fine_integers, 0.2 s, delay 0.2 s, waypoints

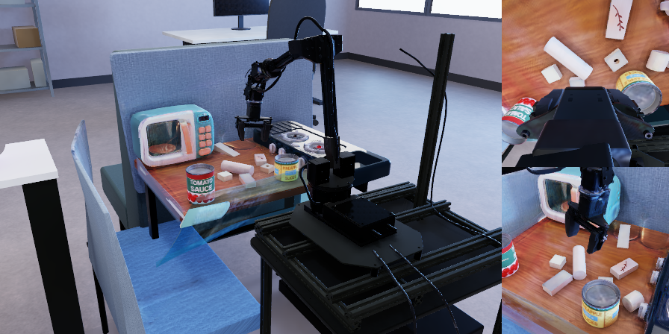R 309 15 111, -6 12 -99, -31 -94 -10, 50. Camera -681 590 503, 80 -46 -39, -50 -87 0
30911,1531,11057,-29903,4768,1203,4980

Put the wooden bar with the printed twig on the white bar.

34950,-2437,8752,-30311,5770,534,4980
